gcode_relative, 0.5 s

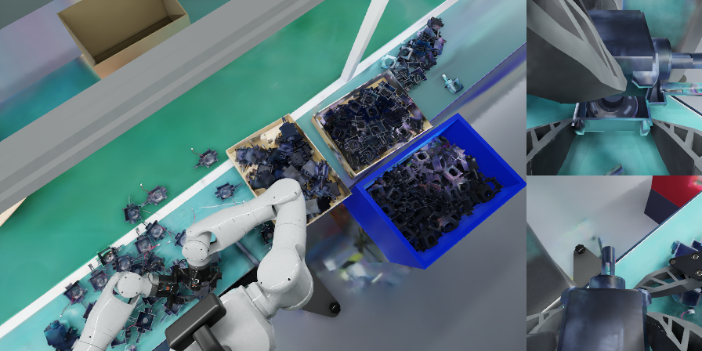R 138 41 74, -44 43 -79, 70 71 0, 60. L 157 68 19, -56 -56 -61, -71 71 0, 54. Camera 61 -172 1260, 22 -18 -96, -62 -78 0

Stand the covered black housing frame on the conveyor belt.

T1 G91 G1 X-3.0 Y4.6 Z-8.2 A0.0 B0.0 C0.0 S18.5
T2 G91 G1 X0.0 Y0.0 Z0.0 A0.0 B0.0 C0.0 S13.5
